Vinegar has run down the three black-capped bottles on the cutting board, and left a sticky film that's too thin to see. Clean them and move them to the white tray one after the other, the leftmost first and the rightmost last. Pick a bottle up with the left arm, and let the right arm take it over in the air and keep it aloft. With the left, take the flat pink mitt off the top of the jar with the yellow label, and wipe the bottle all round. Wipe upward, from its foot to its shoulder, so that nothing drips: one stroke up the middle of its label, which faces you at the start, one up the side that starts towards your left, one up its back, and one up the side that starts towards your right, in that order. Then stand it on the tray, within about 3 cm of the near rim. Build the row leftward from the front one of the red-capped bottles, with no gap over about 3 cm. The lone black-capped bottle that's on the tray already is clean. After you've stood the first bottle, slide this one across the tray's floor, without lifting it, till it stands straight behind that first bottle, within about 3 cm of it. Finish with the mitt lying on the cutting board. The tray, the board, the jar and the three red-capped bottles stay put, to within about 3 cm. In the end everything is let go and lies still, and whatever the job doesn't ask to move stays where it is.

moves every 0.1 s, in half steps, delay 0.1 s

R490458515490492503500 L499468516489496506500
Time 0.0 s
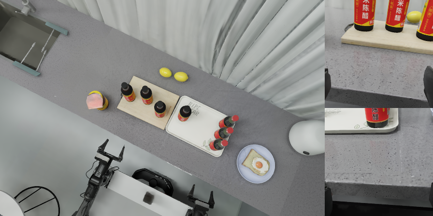C578 R557846207528534590594508467099 L435841269539514591592495461099

R480418531479484507500 L502434533481492510500
R475396543480480506500 L508418550482492509500
R476398549486480503500 L514412561491494505500
R478416548488480502500 L517424563495496503500
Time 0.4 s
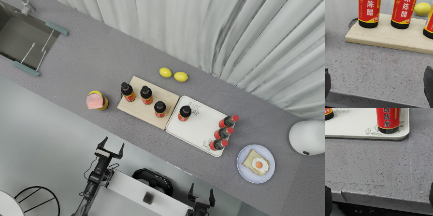C578 R554833212519544588597508475099 L435835275534528590594496466099

R485444535490486503500 L514438549
R481442533494486501481 L518442556506498499500
R476436535496484502481 L522444568510498497500
R470422543498480501490 L527440581513498495500
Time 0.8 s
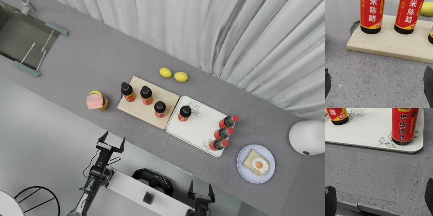C578 R550824217511548587598508483081 L437831282532532589594497467099

R477438534500486500500 L522442563513498495500
R475438529504486498500 L521446566518498495500
R469432527506484499500 L520448573520496496500
R466420529508482498500 L524446584524496494500
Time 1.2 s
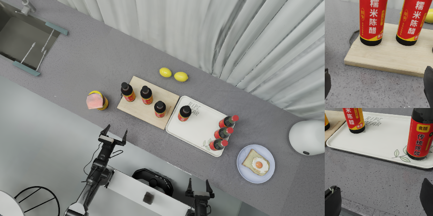C578 R545814222502547588599509493080 L440829292531530590595498468099

R476436524506486499500 L519444567521496493500
R476434519510486497500 L518440568523494492500
R470426516514484497500 L520438573522494495500
R463410515517482498500 L523432583527492495500
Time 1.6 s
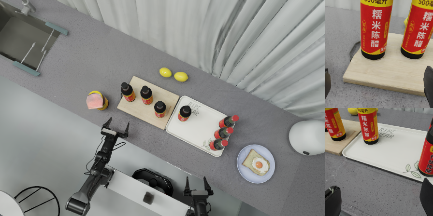C578 R541804225495543590600507502080 L442828303528525593596499471099

R471428513513486500500 L518436565522494495500
R473428510516488501500 L518436565520494494500
R471422509518488500500 L521434570518494495500
R465406507521484500500 L524432580516494496500
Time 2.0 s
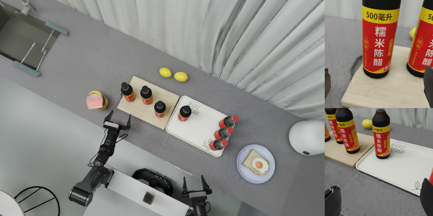C578 R535794226486536592599507512080 L445826313525521594597501474099

R477422508518490500500 L519436562516496496500
R477422508520490499500 L514442535516498496500
R472416508521488500500 L509444518515500494500
R471400509526488502500 L508444511515500494500
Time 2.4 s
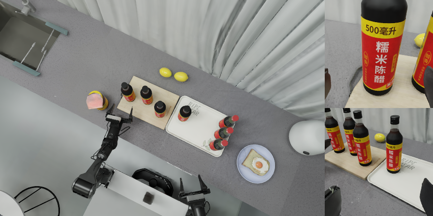C578 R530783227479529594598506520080 L446825320523521595597501477099

R481420508522492502500 L509444509515502494500
R480418508522492502500 L509444509515502494500
R476412510523490501500 L506444508515500494500
R470398511526488502500 L506444508515500494500
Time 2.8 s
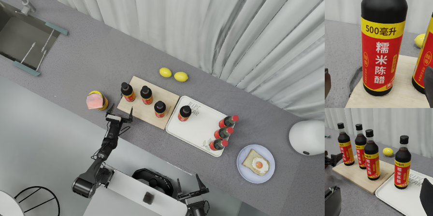C578 R526772228474520594596506526080 L446825320523521595597501477099

R479418507522492502500 L506444508513500495500
R479416507522492504500 L508446507513502495500
R475410509522492504500 L509446509513502495500
R473402510524490503500 L508446507513502495500
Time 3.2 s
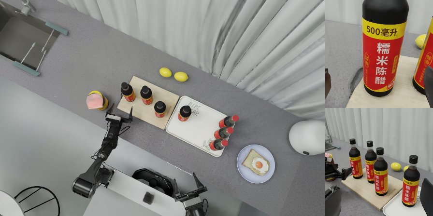C578 R522762229467511594595504532080 L446824320522521595597501477099

R480418506522494504500 L508446507513502495500
R484428504520494503500 L508446507513502495500
R483432502518494504500 L508448507513502495500
R485434501518494504500 L508448507513502495500
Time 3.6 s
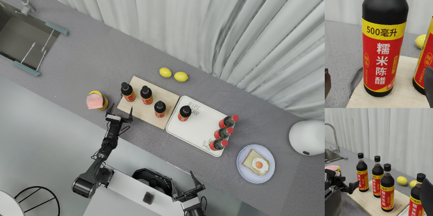C578 R518753231464505593593503536080 L446824320522521595597501477099

R486440499516494505500 L508446507513502495500
R489446497515496503500 L508446507513502495500
R491450496514496504500 L508448507513502495500
R495452496514498504500 L508448507513502495500
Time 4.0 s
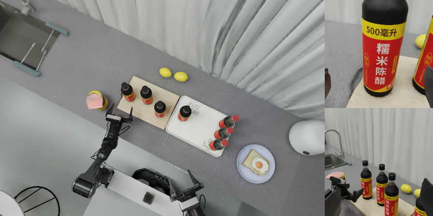C578 R516748232460501592592502540080 L446824320522521595597501477099

R495454496514498504500 L508446507513502495500
R495454496514498504500 L508446507513502495500
R495454496513498502500 L508448507513502495500
R499460494511500503500 L508448507513502495500
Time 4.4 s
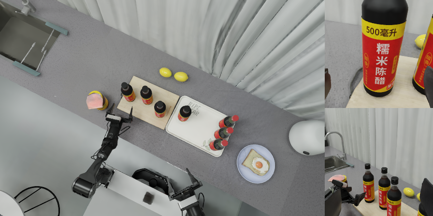C578 R514746234459500591591502541080 L446824320522521595597501477099

R502464490511500503500 L508446507513502495500
R504470491511500503500 L508448507513502495500
R506470490510502502500 L508448507513502495500
R506470490510502502500 L508446507513502495500
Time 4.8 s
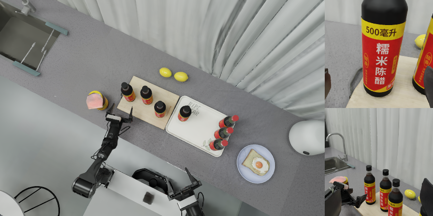C578 R513745233459499591591502541080 L446824320522521595597502477099

R506472490509502504500 L508448507513500495500
R506472490508500503500 L508448507513500495500
R506472490508500503500 L508446507513502495500
R504470491510500502500 L508446507513502495500
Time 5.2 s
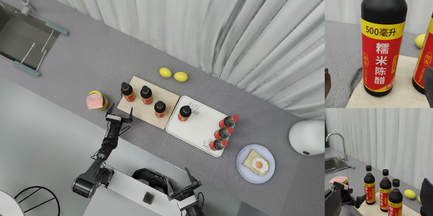C578 R513745233458499591591502542080 L446825320522521595597501477099

R506472490508502503500 L508446507513502495500
R507472492508502503500 L506446508513502495500
R507472492508502503500 L506446508513502495500
R507472492508502503500 L506446508512502493500
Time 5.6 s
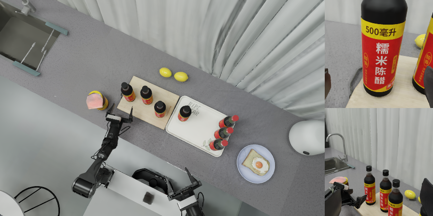C578 R513745233459499591591502541080 L446824320522521595597502477099

R506474490508500503500 L508448507512502493500
R507474492508502503500 L508448507513502495500
R504474491508500503500 L508446507513500495500
R504474491508500503500 L508448507513500495500
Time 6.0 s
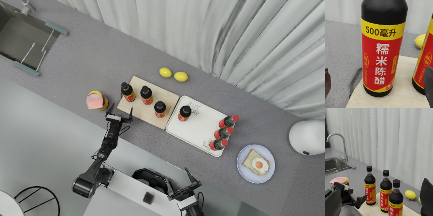C578 R513745233459499591591502541080 L446824320523521595597501477099

R506474490508502503500 L508448507513502495500
R507474492508502503500 L508446507515502494500
R507474492508502503500 L508446507513502495500
R500500500500500500500 L500500500500500500500
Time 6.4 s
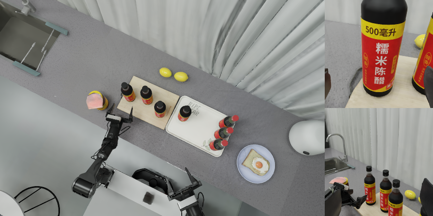C578 R513745233459499591591502541080 L446824320522521595597501477099

hold
L501490502
R504492498 L503468505507500496500
R504488495 L504460507510500497500
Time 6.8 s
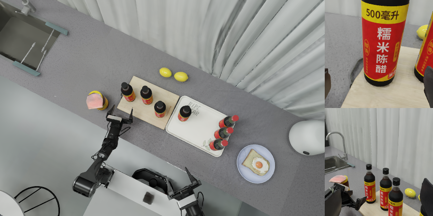C578 R513746234459500591591503541080 L446829319522525594597502477099

R502490495 L504460507510500497500
R503488496 L505460506510500497500
R503490496 L505460506511502494500
R503490496 L506460508511502494500
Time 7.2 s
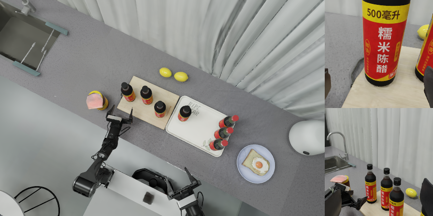C578 R513746234458500591591503542080 L445829319521525594597502477099

R503488496 L508458507511502494500
R503488496 L505458506510500497500
R503490496 L505458506512500496500
R504488495 L506458508512502496500
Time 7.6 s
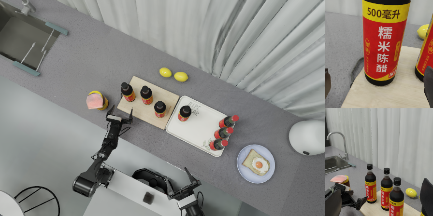C578 R513746234458501591591503542080 L445830319521525594597502478099

R504488495 L508458507512502496500
R504488495 L508456507512502496500
R503488496 L508458507512502496500
R503488496 L506458508512502496500
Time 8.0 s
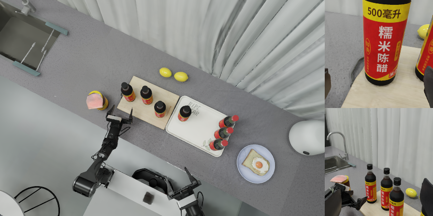C578 R513746234458501591591503542080 L445830319522525594597502477099

R504488495 L506456508512500496500
R503488496 L505456506512500496500
R504488495 L505458506512500496500
R504488495 L508456507512502496500
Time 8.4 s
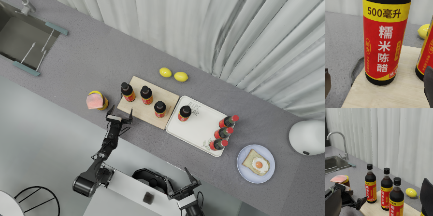C578 R513746234458501591591503542080 L445830319521525594597502477099

R503488496 L508456507512502496500
R504488495 L508456507511502494500
R504488495 L508456507512502496500
R503488496 L508456507512502496500
R504488495 L508456507512502496500
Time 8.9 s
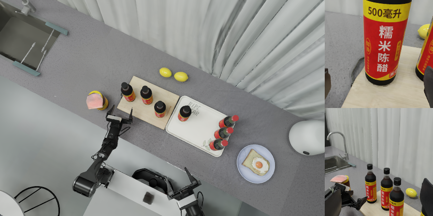C578 R513746234458501591591503542080 L445830319522525594597502477099

R504488495 L508456507512502496500
R504488495 L508456507512502496500
R504488495 L508456507512502496500
R504488495 L508456507512502496500
R504488495 L507460505509502495500
R504488495 L505468504507500496500
R504488495 L503478501505500497500
R503490496 L502484499
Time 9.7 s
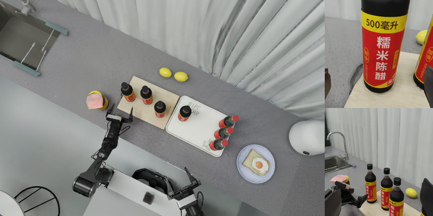C578 R513746234458501591591503542080 L446827320522523595597502477099

R503490496 L502484499
R503490496 L502484499
R503488496 L502484499
R503490496 L502484499
R504490495 L502484499
R504490495 L511472526512500496500
R503490496 L523462551519500492500
R503490496 L522464550519500492500
R503490496 L523472556515500494500
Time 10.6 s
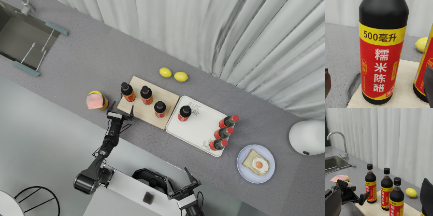C578 R513746234458501591591503542080 L448824325522518596597501477099

R503490496 L523476565513502495500
R503490496 L522480572512500496500
R503490496 L518482572511500494500
R503490496 L511482555509498495500
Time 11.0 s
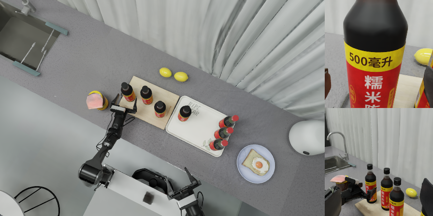C578 R513746234458501591591503542080 L453824337524513596597501476099

R503490496 L505480540507498496500
R503490496 L503476523507500496500
R503490496 L503474510506500495500
R503492496 L497474504507500496460
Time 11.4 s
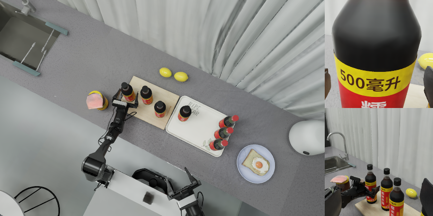C578 R513746234458500591591503542080 L454825343524513596597500476099

R503494496 L490472503509498500460
R501494497 L490456503512498498460
R501494497 L498442501516498496460
R503494496 L501420497524500494460
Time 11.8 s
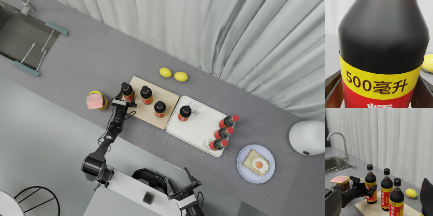C578 R513746234458500591591503542080 L453825343523513597597499477064

R503494496 L498398496530500493460
R501494497 L494396480532498492460
R501494497 L490394464532498492490
R501494497 L484396439532498492490
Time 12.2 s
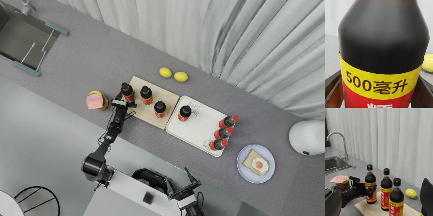C578 R513746234458500591591503542080 L453824341523512596597500477064

R501494497 L479398421531498490490
R501494497 L475388418531498490490
R503494496 L476378424531498490490
R503494496 L493360436531500490490
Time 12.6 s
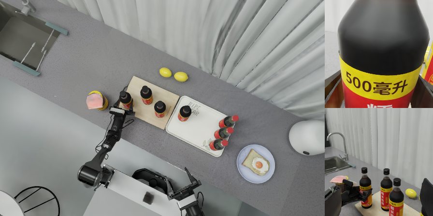C578 R513746234458500591591503542080 L450824328524515596597501476064

R501494497 L497362461535500489490
R501494497 L506348465537502489490
R501494497 L523348458536508488490
R501494497 L521360466535508489490
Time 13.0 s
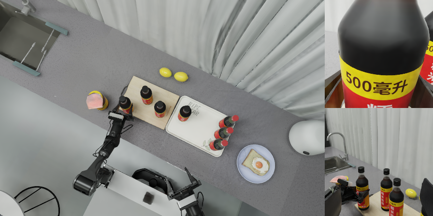C578 R513746234458500591591503542080 L453819321528515595596500472064

R501494497 L531360464535510489490
R501494497 L532360463536512488490
R501494497 L540354452534516487490
R501494497 L523362466533510485490
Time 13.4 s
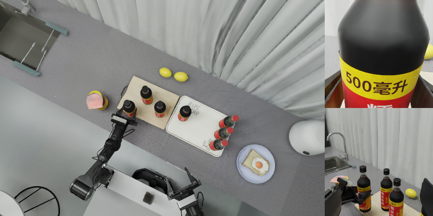C578 R513746234458500591591503542080 L460814315537515592593501462064

R501494497 L524360460531512486490
R501494497 L523360458529512487490
R501494497 L534344439523522488490
R501494497 L519354454524516485490
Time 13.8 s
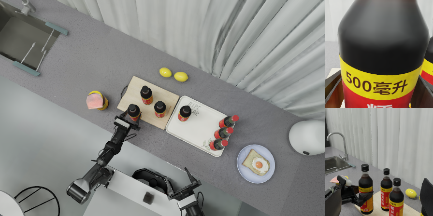C578 R513746234458500591591503542080 L467808308548517586587502451064

R501494497 L520346444519520485490
R501494497 L528340433517528484490
R501494497 L519356447518522484490
R501494497 L524352438518526482490
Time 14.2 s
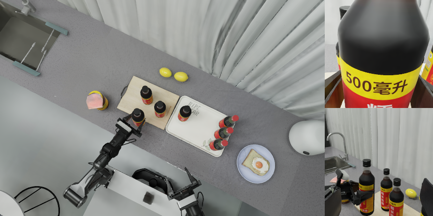C578 R513746234458500591591503542080 L473800300559520578580500439064

R501494497 L533350429518532479490
R501494497 L522366443518524479490
R501494497 L528362433516528476490
R503494496 L529370431514530475490
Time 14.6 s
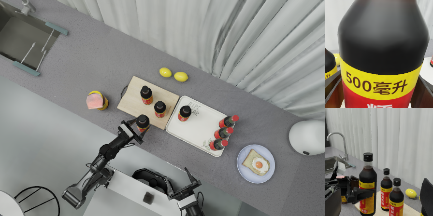C578 R513746234458500591591503542080 L480789290573519565566500425064

R503494496 L538374421514534475490
R501494497 L536382422514532475490
R501494497 L536388422511532474490
R501494497 L539394419509534475490
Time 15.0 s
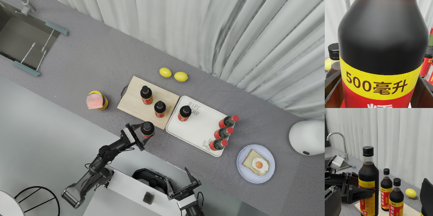C578 R513746234458500591591503542080 L487782280585516550551500414064

R501494497 L537400424507532474490
R501494497 L539406420505534475490
R501494497 L540410418503538476490
R501494497 L537412420501536477490
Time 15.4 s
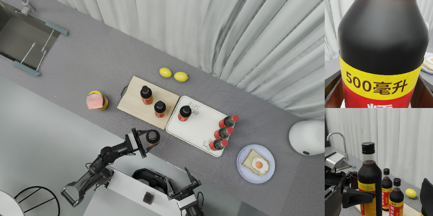C578 R513746234458500591591503542080 L494777269593514534534501406064

R501494497 L538414414501536477490
R501494497 L538416412500536475490
R501494497 L534418414499536476490
R501494497 L519422433499526476490
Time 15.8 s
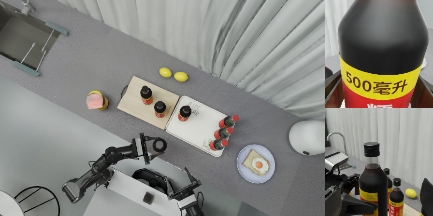C578 R513746234458500591591503542080 L502775259598514517517501401064

R501494497 L513424439497522477490
R501494497 L510424443497520477490
R501494497 L510424443497522477490
R501494497 L507424444494520476490
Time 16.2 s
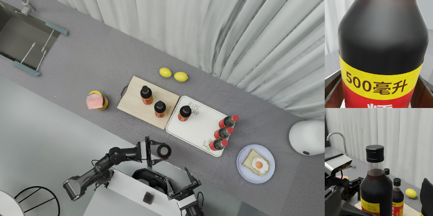C578 R513746234458500591591503542080 L506776254599514508508501400064

R501494497 L504424448494518476490
R501494497 L502422452494516476490
R501496497 L499422455494516476490
L496422454494516476490
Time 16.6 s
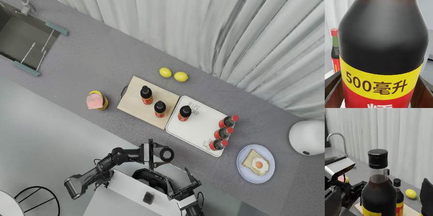C578 R513745233458500591591503542080 L508776250599514503503501400064

L496422454494516476490
L495420455494514476490
L492420459494512476490
L489420463494510476490
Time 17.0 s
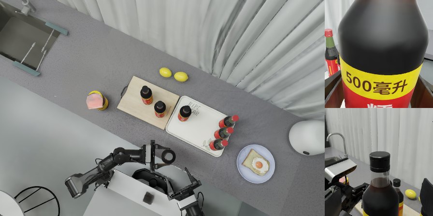C578 R513745234458500591591502542080 L510776248599514499499501400064

L488420468492508477490
L487420471492508477490
L485420472494508476490
L485422472494508476490
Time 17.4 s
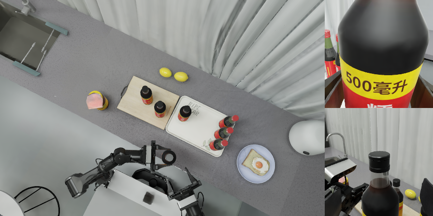C578 R513745234459500591591502541080 L510776248599514499498501400064

L485422472492508477490
L485422472492508477490
L485422472492508477490
L485422472492506477490
L485422472492506477490
L485422472492506477490
L485422472492506477490
L500500500500500500490
hold
